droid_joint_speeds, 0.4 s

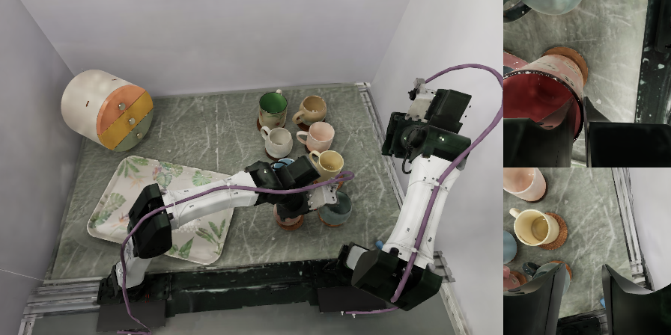R joints -30 67 80 -60 -11 -12, 256 -422 284, 68 -16 -72, -24 -97 -1, 39. L joints -70 122 107 -48 10 18, 151 -168 126, -1 -51 -86, -100 1 1, 6. Camera -140 -40 909, 50 -2 -87, -7 -100 -2

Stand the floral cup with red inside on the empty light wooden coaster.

[0.00, 0.00, 0.00, 0.00, 0.00, 0.00, 0.58, -0.01, 0.02, -0.07, 0.10, -0.01, -0.01, 1.00]
